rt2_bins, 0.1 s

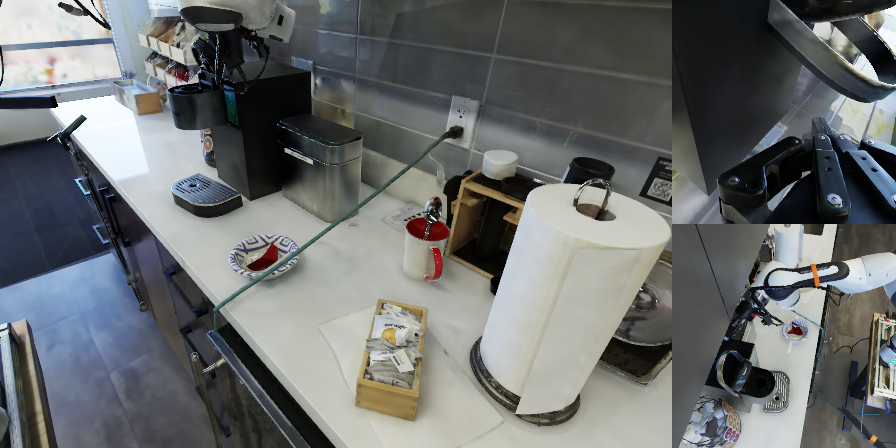R 745 389 408, 38 83 -40, -20 50 84, 0. Camera 248 -577 540, 53 66 -54, 78 -62 1

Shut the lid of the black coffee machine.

0 125 136 128 128 128 128 254
